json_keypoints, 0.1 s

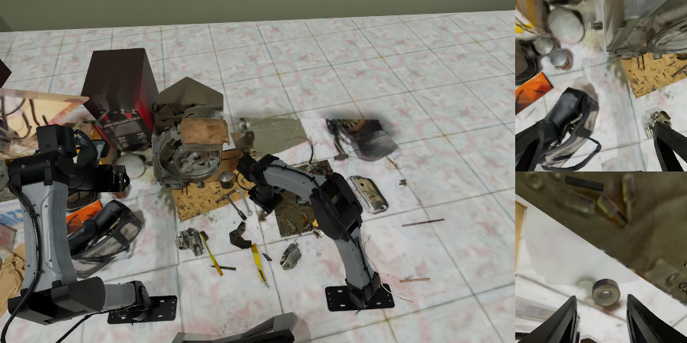R 307 -62 37, 1 -2 -100, -72 -70 0, 45. L 276 369 299, 46 -1 -89, -3 -100 0, 98. Camera -151 -30 929, 57 -1 -82, -5 -100 -2
{"right": {"points": [305.7, -59.5, 157.4, 330.6, -38.8, 37.3, 283.9, -84.3, 37.5]}, "left": {"points": [220.3, 370.9, 405.4, 273.8, 310.1, 298.9, 277.2, 428.3, 298.8]}}

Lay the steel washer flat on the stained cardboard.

{"right": {"points": [303.2, -62.1, 163.4, 326.1, -38.7, 43.3, 279.2, -85.3, 43.5]}, "left": {"points": [220.1, 370.8, 405.4, 273.7, 310.1, 299.0, 277.1, 428.2, 298.9]}}
